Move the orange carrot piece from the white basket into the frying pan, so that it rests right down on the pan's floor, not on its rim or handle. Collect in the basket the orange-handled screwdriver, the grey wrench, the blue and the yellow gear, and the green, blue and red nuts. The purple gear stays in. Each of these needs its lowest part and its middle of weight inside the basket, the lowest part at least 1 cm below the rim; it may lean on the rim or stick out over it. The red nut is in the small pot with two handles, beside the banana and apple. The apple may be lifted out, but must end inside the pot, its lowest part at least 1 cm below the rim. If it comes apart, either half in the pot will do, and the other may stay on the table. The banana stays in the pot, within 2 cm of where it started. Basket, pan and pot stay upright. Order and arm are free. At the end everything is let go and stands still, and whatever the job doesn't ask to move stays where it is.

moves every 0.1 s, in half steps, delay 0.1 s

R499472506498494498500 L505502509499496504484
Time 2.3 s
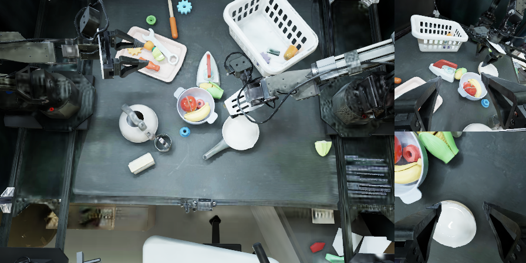C577 R534701315485598516590506544063 L470664340595527517526466410063

R498442512497486496500 L509506519497492506484
R503402540493468493483 L518516544490482517490
R509376565490452489483 L527520567485474524500
R520378588486442486490 L533536597476462535500
R527390597484436484500 L535548614471452542500
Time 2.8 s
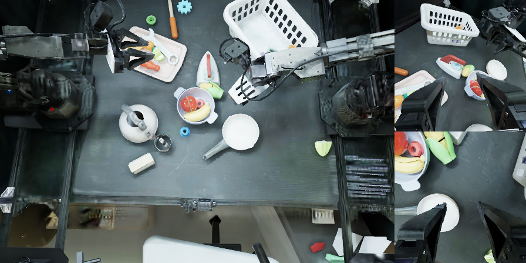C577 R538687323492599510576500566047 L473669347588540524540464416047

R532410601480432485500 L528556623466448547500
R535428598478430485500 L524558624466448547500
R535440598474430489500 L516562619462448545500
R537450600472430490500 L511564614459446544500
R542460603471432494500 L506564606457446540500
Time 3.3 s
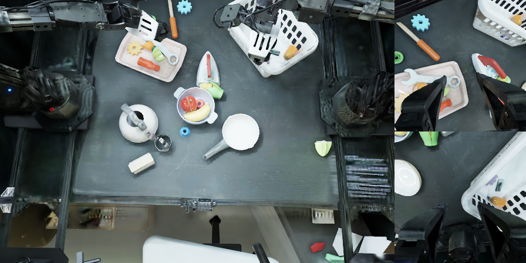C577 R547672346506600493528505596047 L478685371554576536579468448047

R546468605469432496500 L503562600457446538500
R553482610468432500500 L500558595454448534500
R555492612466432502500 L498554589454448532500
R563516607466438504500 L496544577455454528500
R567538598468444504500 L497534567459458524500
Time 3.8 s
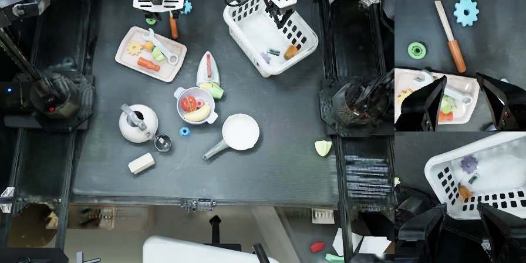C577 R560669371519595476473529592047 L479701390516597518599485493047

R558558559472458504500 L499518553466466515500
R546566524478468503500 L500506544473472510500
R526554497486480504500 L500496532482482504500
R514536486495490505500 L501488524488488502500
R505516489499496504500 L500482518496492501500
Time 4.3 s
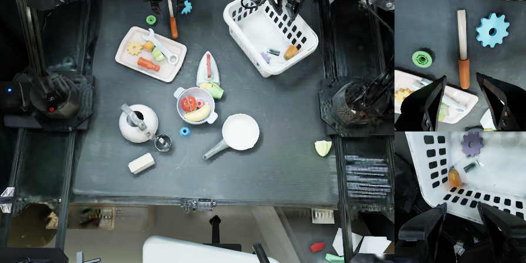C577 R571681381526591467449542575047 L478709398501600496599499515047

R501500494 L502480514
R499492496 L502478512
R499490496 L500478512503496496500
R500488498 L500478512503496496500
R500488498 L499478510
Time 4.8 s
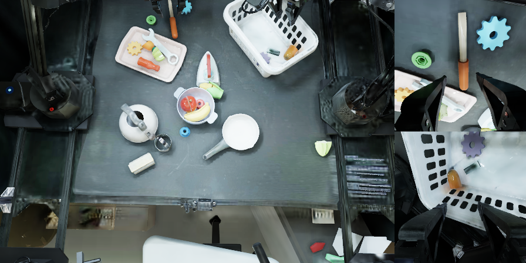C577 R571684380526590467449542575047 L479709399500600494599501517047

R499490496 L497478510
R499490496 L497478510
R500492498 L497478510
R500492498 L499476510
R500492498 L497478510
R497492496 L497478510
R497492496 L497478510
R500494498 L497478510
R500494498 L497478510
R500494498 L499478508
R500494498 L501478508
R500494498 L503482504
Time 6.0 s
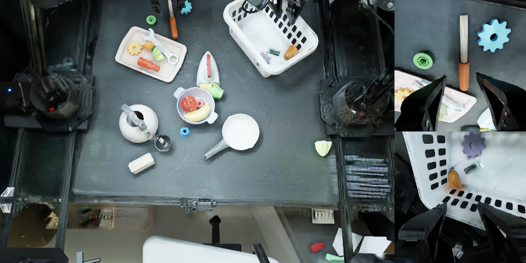C577 R571683380526591467448542574047 L478709400501600494598500518047

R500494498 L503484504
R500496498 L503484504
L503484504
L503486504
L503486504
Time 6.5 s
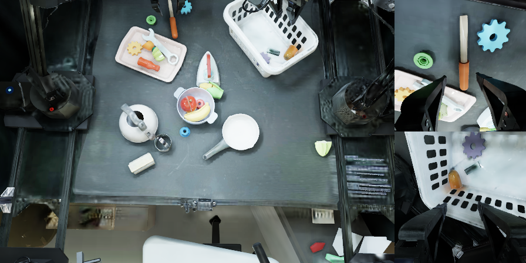C577 R571683380525591467448542574047 L478708400501600494598500518047

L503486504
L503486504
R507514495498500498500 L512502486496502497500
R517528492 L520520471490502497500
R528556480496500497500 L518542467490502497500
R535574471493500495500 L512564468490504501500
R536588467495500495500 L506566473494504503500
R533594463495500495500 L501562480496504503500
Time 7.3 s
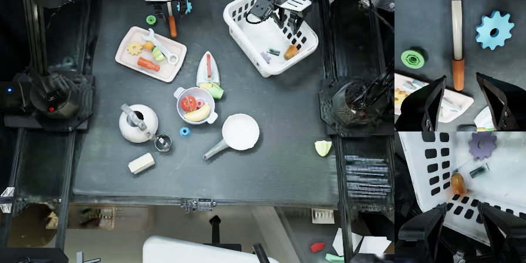C577 R576692376527589464448545572047 L481713397504599490598499520047

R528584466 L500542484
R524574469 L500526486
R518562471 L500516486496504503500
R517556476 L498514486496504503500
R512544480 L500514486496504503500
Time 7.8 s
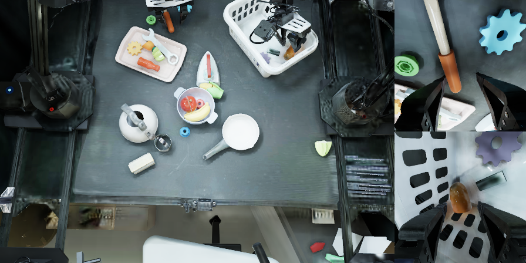C577 R581707370528589463449546573047 L481718396504599490598498520047

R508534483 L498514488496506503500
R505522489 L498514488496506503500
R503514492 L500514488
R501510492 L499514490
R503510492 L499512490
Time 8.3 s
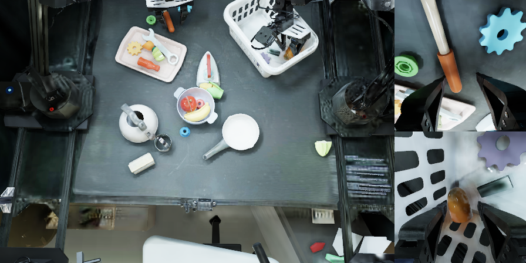C577 R582710368528589463449546573047 L481718396504599489598498519047

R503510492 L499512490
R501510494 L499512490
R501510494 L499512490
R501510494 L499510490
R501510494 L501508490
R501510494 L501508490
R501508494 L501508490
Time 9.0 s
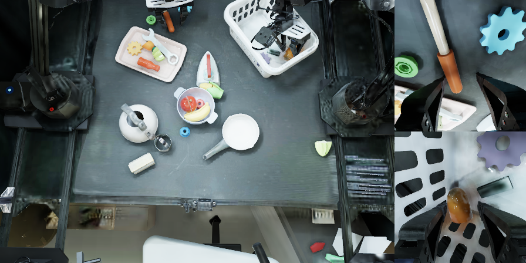C577 R582711368528589463449547572047 L481719396504599489598499519047

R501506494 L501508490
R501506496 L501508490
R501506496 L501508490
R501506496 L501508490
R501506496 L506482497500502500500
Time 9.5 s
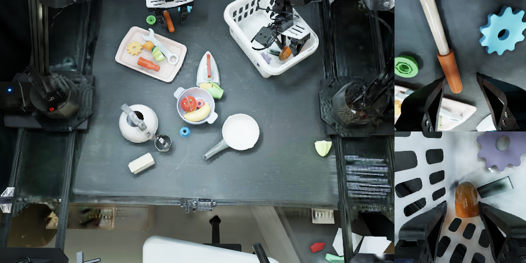C577 R582711368528588463449547572047 L481719396504599489598499519047

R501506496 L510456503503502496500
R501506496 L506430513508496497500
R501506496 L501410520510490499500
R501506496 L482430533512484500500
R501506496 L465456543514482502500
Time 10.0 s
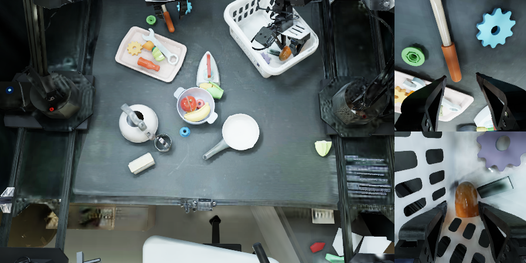C577 R582711368528588463449547572047 L480710396503600490598499521047

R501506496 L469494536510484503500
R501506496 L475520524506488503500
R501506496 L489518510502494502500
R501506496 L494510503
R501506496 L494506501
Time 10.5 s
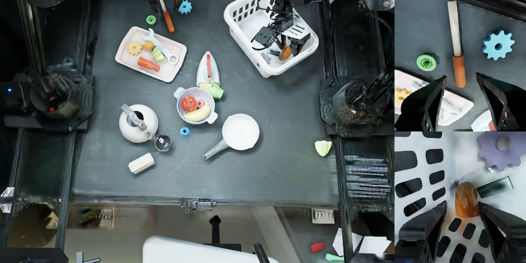C577 R582711368528588463449547572047 L477710401502600496596499529047

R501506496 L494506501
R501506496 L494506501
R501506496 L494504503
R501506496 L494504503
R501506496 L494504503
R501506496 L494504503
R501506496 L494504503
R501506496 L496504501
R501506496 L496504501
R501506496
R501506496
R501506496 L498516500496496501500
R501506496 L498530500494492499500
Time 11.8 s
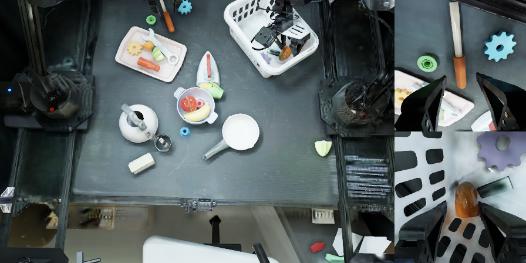C577 R582711368528588463449547572047 L476710402502600495596500529047

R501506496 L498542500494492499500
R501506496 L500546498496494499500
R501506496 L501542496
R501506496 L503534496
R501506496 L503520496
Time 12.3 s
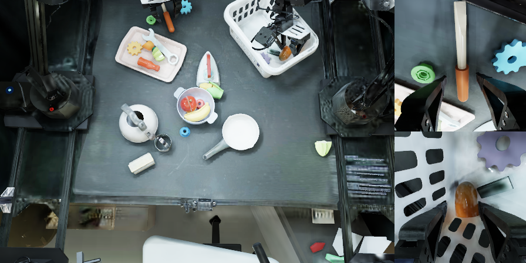C577 R582711368528588463449547572046 L476719402502600492594501533047

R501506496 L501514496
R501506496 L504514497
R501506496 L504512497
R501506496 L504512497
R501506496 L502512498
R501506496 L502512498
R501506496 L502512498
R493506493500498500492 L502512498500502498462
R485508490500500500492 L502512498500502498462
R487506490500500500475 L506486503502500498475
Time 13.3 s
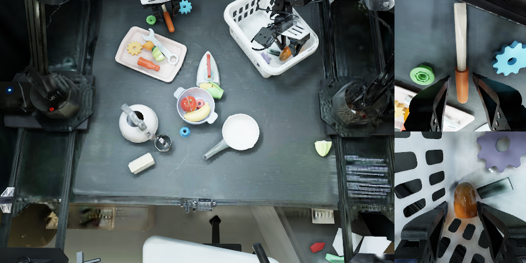C577 R582711368528588463449547572041 L476719402503600493594500534027

R491504493500500500479 L509454507505500493490
R492482501502500502486 L513436504505506491490
R489464506504502503488 L517420508505510489490
R486436504504502503488 L540404497504522483490
R482414504504502503488 L561392486503530479490
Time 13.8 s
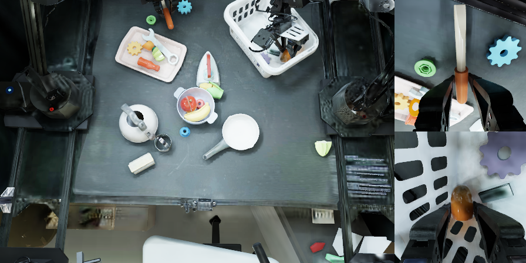C577 R581709366529588463448547572031 L476712402505600493595498530019

R472398488505502505490 L591380472506544471490
R462388473507500507490 L612372461507558463490
R447394451512500513490 L627380453510566456490
R439404435514500516490 L629394451512568454490
R428422411519500520490 L631400450516566453490
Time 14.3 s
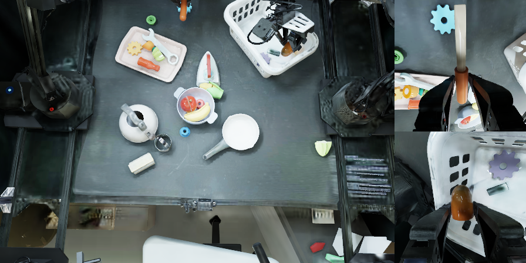C577 R574689360525590466447543574031 L494692396522597490597477493019

R419434394521498523490 L632408448518566453490
R411458375526498529490 L636422444522566453490
R410478367526498531490 L638430443524564450490
R413512362526498529490 L647440438528562450490
R417536364524498527490 L653448433530560450490
